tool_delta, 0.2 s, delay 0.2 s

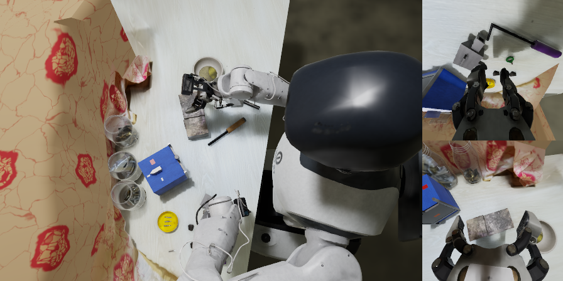R -94 1016 463, -81 58 5, 5 -1 100, 120. L 3 1133 12, -12 99 -4, 24 -1 -97, 28. Camera 1206, 0 96 27, 100 0 0

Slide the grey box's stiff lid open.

L500483491502508521499
